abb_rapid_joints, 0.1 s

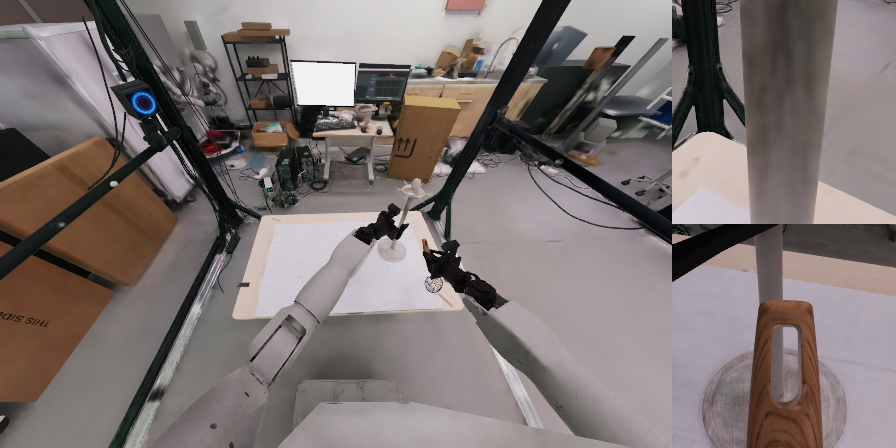R joints 17 -44 8 116 -41 -19 -9, 532 -286 227, 89 24 -38, 26 -97 0, 22. L joints 27 3 -40 -70 16 10 19, 690 -216 234, 56 -81 -18, -82 -57 2, 71. Torso joints -326. Base. Camera 161 57 826, 65 0 -76, 0 -100 0
T_ROB_R: MoveAbsJ [17.4,-44.3,8.1,116.2,-41.2,-19.4,-9.1], vmax, fine, tool0;
T_ROB_R: g_MoveTo 22.4;
T_ROB_L: MoveAbsJ [27.2,2.7,-40.1,-69.9,16.2,10.0,19.3], vmax, fine, tool0;
T_ROB_L: g_MoveTo 71.0;
Set_torso [-326.3];
Set_base [0.0,0.0,0.0];

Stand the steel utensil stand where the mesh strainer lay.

T_ROB_R: g_MoveTo 0.0;
T_ROB_L: MoveAbsJ [27.8,2.1,-40.2,-68.8,16.1,9.7,19.3], vmax, fine, tool0;
T_ROB_L: g_MoveTo 71.7;
Set_base [-0.3,0.0,0.0];
